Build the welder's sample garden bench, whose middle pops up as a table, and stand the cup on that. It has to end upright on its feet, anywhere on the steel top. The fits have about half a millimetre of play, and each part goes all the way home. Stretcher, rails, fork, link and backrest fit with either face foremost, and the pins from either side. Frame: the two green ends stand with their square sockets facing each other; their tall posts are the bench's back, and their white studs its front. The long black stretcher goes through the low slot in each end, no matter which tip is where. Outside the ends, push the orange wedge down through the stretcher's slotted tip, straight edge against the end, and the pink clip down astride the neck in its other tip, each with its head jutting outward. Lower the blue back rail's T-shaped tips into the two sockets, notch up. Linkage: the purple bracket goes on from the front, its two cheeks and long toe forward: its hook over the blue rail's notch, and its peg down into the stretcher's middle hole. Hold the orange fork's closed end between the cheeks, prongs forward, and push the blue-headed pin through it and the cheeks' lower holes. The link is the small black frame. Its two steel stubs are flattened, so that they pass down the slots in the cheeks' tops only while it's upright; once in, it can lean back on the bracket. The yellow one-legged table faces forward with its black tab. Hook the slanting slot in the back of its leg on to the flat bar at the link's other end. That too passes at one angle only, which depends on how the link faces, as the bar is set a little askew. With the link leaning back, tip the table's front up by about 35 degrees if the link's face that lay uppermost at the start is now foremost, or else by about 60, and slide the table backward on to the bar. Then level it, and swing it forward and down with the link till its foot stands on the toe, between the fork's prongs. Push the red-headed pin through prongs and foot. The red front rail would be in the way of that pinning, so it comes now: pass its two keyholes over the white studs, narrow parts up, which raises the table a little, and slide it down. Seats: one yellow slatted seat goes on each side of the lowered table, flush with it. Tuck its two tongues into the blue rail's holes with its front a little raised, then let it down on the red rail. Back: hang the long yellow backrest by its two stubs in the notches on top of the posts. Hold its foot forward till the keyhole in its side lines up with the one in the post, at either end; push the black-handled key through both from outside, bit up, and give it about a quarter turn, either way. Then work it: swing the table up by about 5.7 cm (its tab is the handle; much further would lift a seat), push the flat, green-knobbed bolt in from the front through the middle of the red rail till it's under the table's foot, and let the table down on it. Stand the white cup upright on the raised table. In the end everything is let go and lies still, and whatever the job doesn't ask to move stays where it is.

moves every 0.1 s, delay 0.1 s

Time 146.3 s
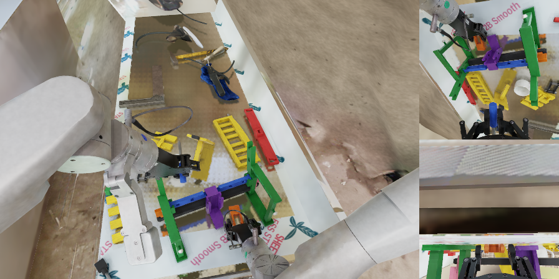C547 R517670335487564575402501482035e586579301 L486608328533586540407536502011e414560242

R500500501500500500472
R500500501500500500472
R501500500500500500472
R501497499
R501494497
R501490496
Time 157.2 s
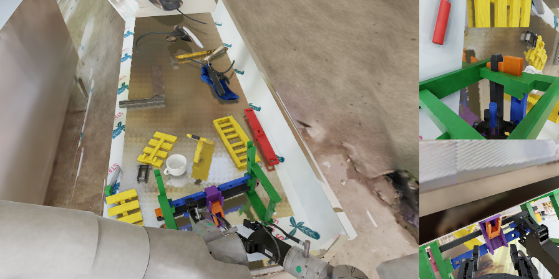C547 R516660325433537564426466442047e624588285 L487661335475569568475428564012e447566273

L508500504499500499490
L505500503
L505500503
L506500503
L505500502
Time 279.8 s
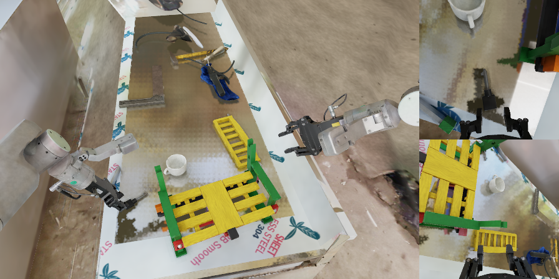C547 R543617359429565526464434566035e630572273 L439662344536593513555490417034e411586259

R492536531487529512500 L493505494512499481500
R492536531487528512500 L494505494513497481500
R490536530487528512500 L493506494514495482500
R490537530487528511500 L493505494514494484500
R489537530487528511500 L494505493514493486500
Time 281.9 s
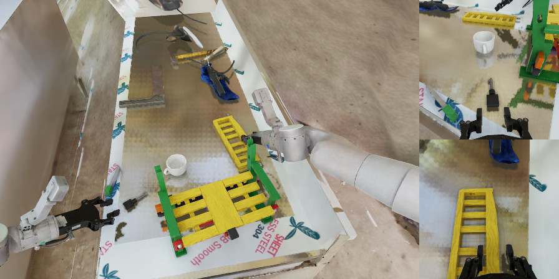C547 R532663408473564572594500535035e598599301 L434664340570542557563500422034e394604231

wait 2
L504503503
L509506506
L512508507
L511508508
L510507508
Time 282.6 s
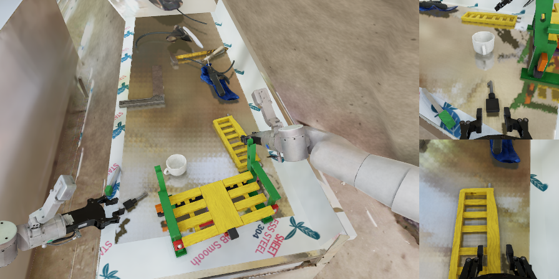C547 R532663408473564572594500535035e598599301 L436666342570542557563501422034e394605233

L510507508
L510507508
L509507508
L505504504499499499465
L502502501499499499465
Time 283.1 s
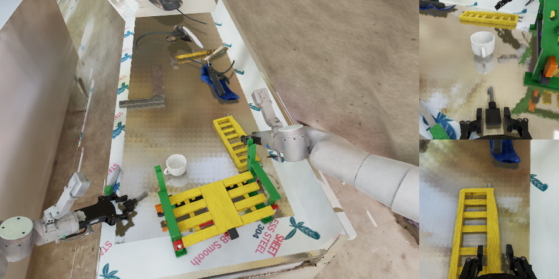C547 R532663408473564572594501535035e598599301 L442669346570542557563500422029e396606238

L500501500500500500477
L500501500500500500477
L500501500500500500477
L499498500
L499496500
L500492500
L501489500
L500487500
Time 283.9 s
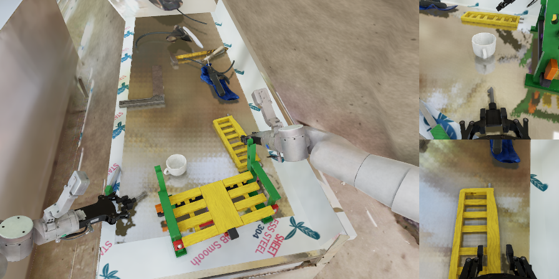C547 R532663408473564572594501535035e598599301 L442668347570542558564500423024e396605237

L500485500
L501489501
L501494501
hold
hold
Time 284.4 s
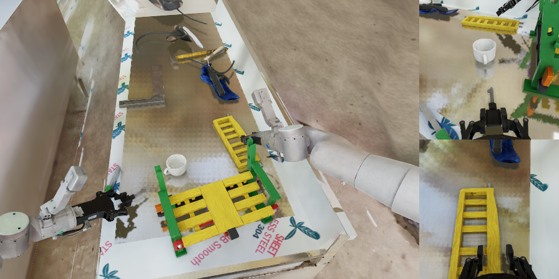C547 R532663408473564572594501535035e598599301 L442664347570542558564500423024e395604236

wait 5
R499504504
R497508508
R496511509
R496511508
R497510507
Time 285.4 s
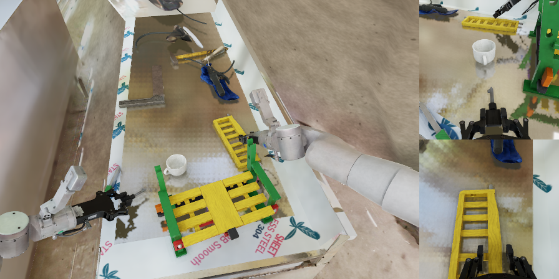C547 R530665410472564571594501535035e594601302 L442663347570542558563500423024e395604236

R498508507
R498507507
R499506507
R498507507
R499507507
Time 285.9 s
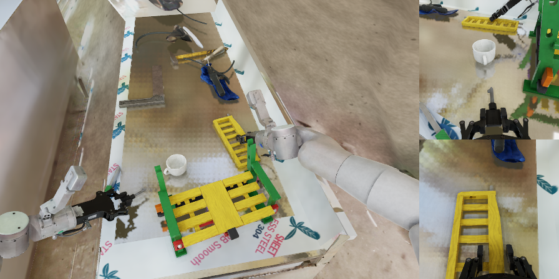C547 R529669414472564571594501535035e589603303 L442663347570542558563500423024e395604236

R499505503500500499465
R501502501500500499465
R501501500500500499478
R501501500501500499478
R501501500501500499478
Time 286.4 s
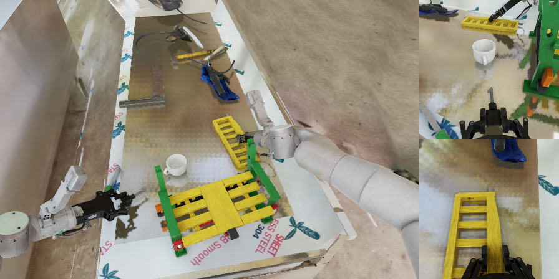C547 R528670415472564571594501535023e586604303 L442663347570542558563500423024e395604236

R501499500
R501496500
R501492500
R501489501
R501485502
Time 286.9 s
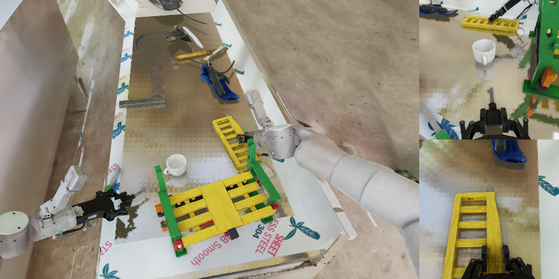C547 R528669415473564571593500536023e587604303 L442663347570542558563500423024e395604236

R501484502
R500488502
R500493501
R500497501
R501497501
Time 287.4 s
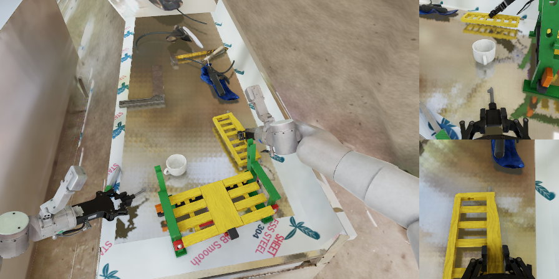C547 R528665415473564571593500536023e588602303 L442663347570542558563500423024e395604236

R501496501
R500496501
R500497501
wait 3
R496491501502498499490 L505495502500503503490
R493483502505495498490 L511489504501505507490
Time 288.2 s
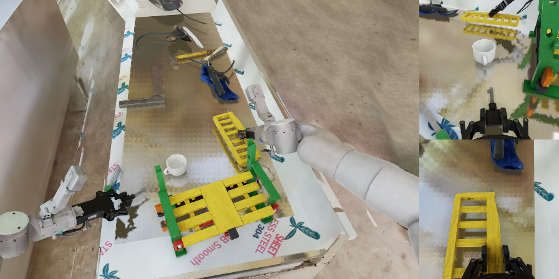C547 R528664415473564572593500536023e588601303 L442663347570543557563500422024e396603237

R490473503509492496490 L516483508503507512490
R490468502511490495490 L518481509504508515490
R486459498514486493490 L517480512506507520490
R484453495517484492490 L515481513508507524490
R481449490520482491490 L511483513512505526490
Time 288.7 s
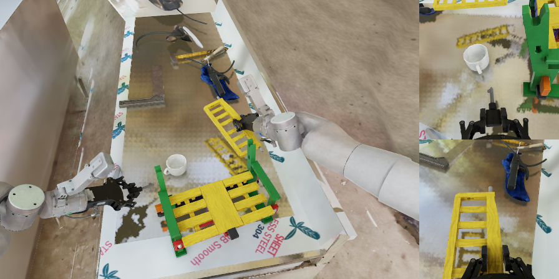C547 R523651416465554577586486549023e591596303 L448658350564557552552518416024e397598240

R481450486521481491490 L505486514516503528490
R481453482521480490490 L501490510519503527490
R482456479521480490490 L499492509521503525490
R482460475521480490490 L498496501524506520490
R483464473521481490490 L500497494526510516490
